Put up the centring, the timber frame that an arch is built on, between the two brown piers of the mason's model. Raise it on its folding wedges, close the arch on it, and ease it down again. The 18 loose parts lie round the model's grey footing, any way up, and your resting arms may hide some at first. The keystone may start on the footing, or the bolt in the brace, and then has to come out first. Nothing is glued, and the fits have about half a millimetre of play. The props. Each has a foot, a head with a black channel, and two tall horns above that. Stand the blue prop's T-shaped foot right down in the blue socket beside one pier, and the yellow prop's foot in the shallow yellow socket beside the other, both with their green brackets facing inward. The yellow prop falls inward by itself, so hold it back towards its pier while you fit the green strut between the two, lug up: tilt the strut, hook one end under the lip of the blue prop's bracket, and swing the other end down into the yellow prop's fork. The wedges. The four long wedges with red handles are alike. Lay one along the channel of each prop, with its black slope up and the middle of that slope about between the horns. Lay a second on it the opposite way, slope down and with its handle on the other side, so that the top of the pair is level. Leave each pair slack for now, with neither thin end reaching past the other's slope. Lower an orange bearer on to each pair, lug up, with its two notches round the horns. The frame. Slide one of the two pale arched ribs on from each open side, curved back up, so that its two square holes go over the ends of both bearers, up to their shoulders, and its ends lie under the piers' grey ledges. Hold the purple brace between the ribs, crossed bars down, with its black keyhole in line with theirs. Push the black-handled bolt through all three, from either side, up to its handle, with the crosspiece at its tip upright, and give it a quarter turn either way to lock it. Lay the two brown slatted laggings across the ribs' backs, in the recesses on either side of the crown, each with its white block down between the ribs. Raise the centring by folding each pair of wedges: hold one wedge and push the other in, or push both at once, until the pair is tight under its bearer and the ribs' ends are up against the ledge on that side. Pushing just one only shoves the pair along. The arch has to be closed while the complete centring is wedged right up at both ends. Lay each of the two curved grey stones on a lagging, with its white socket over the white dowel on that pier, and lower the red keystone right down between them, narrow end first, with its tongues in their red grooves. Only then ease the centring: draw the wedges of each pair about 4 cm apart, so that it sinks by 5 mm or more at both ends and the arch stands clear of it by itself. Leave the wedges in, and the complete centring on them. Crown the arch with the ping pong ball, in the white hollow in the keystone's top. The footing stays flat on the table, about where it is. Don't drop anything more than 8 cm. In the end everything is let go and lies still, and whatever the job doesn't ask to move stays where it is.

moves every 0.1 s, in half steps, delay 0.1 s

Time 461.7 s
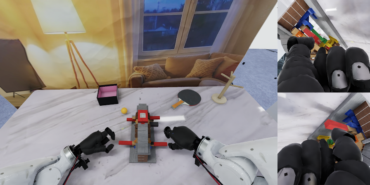C544 R533631306446584500499499400020e607532255 L472634308596528495505501600018e390565237

R509500572503502525500 L514474568504498512500
R507502566503502525500 L519482572502500513500
R507504561502502523500 L518486571502498513500
R506504560502502523506 L518492571502498513507
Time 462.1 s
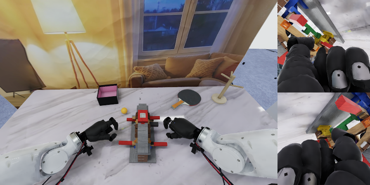C544 R534630318432573501498500400020e605537257 L475631319593536496504501600018e391564242

R504502561502502523506 L517500569500500514507
R506504557501502522500 L515502563502500513500
R505504535501502512500 L509500540503498508500
R504504529501502509500 L508504529501498504500
